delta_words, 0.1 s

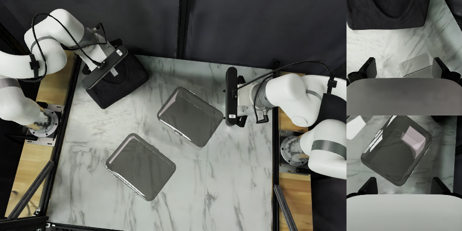R 202 908 321, -42 90 14, 1 -15 99, 89. L -202 901 462, 32 95 -2, 76 -25 61, 89. Camera 1153, 1 95 30, 100 -2 0

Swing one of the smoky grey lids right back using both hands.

R left 3 down 2 near 1 tipaway 1 ccw 3 tipright 2 L right 3 down 2 near 1 tipnear 3 ccw 2 tipright 1
